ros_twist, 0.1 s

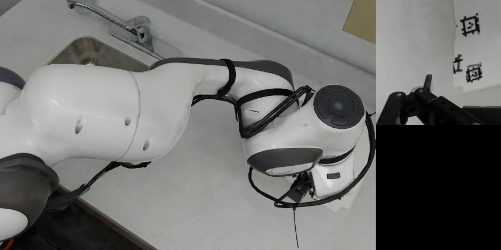R 545 -474 121, 23 -4 -97, 96 -16 23, 88. Camera 65 -455 926, 48 28 -83, 50 -87 0

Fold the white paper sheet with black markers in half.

twist: {linear: {x: 0.047, y: 0.030, z: -0.123}, angular: {x: 0.11, y: 0.60, z: 0.02}}
gripper: {position: 0.071}
